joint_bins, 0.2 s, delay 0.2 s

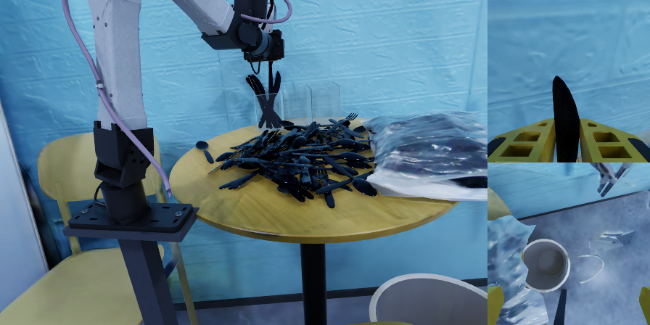R joints -13 76 99 -83 -6 -12, 276 -374 313, 50 0 -87, 1 -100 1, 94. L joints -25 102 61 27 -21 -6, 499 169 201, 97 -4 -23, -4 -100 0, 15. Camera -416 -4 283, 88 27 -38, 25 -96 -12

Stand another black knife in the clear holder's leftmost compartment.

128 128 128 128 128 128 255 127 133 121 139 126 128 30
